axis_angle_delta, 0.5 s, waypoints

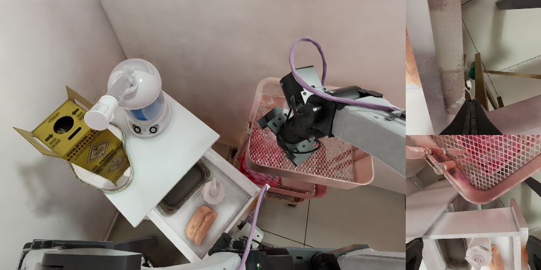R 301 -222 282, 16 8 -98, -76 -63 -17, 89. L 14 -96 159, -1 1 -100, -65 -76 -1, 0. Camera 83 -38 812, 40 3 -92, 3 -100 -2

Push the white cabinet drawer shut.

right position: 0.2 -0.7 0.5; rotation: 0.59 0.78 0.19 1.5; gripper: 9.0
left position: 0.6 -0.8 -1.2; rotation: -0.76 0.03 0.65 0.4
